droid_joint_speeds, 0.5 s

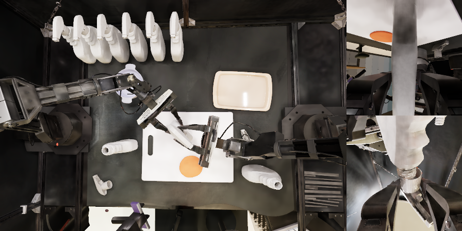R joints 11 7 46 -153 67 -16, -12 8 241, 22 96 18, -98 22 1, 29. L joints 24 10 30 -76 55 -61, 9 25 137, -60 -62 -50, 72 -69 0, 35. Camera 2 -16 856, 7 7 -100, 1 -100 -7

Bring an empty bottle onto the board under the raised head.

[0.00, 0.08, 0.01, -0.02, 0.09, 0.05, 1.00, -0.01, 0.00, 0.00, 0.00, -0.01, -0.01, 1.00]
